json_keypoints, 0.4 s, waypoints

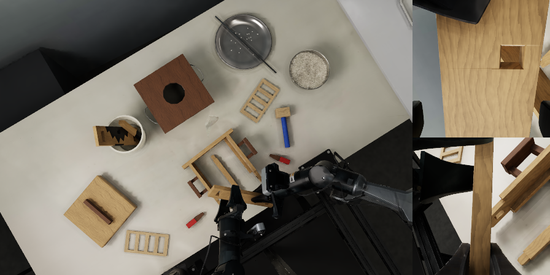R 117 -48 172, 11 76 -64, 74 -49 -46, 12. L 158 18 186, 74 -49 -46, -22 47 -85, 85. Camera 247 52 1331, 8 -5 -100, -52 -86 0
{"right": {"points": [103.9, -138.8, 248.9, 105.0, -39.7, 179.4, 128.5, -55.5, 164.6]}, "left": {"points": [69.1, 75.9, 240.9, 147.0, 42.5, 141.0, 169.9, -7.1, 230.8]}}

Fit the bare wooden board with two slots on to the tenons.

{"right": {"points": [103.9, -138.8, 248.9, 108.1, -41.8, 177.4, 125.4, -53.4, 166.5]}, "left": {"points": [43.4, 93.3, 258.1, 119.7, 59.5, 158.1, 145.9, 13.9, 245.2]}}
